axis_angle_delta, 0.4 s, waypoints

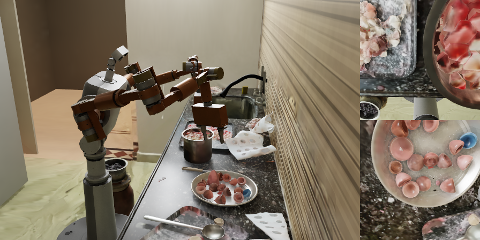R 535 -334 230, 19 -5 -98, 75 -64 17, 84. L 452 22 188, 0 0 -100, -2 -100 0, 84. Camera 539 -1711 817, -10 93 -34, 99 11 0

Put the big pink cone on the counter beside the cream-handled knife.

right position: 0.7 2.3 -12.1; rotation: 0.18 0.98 0.02 11.0
left position: 0.0 0.0 0.0
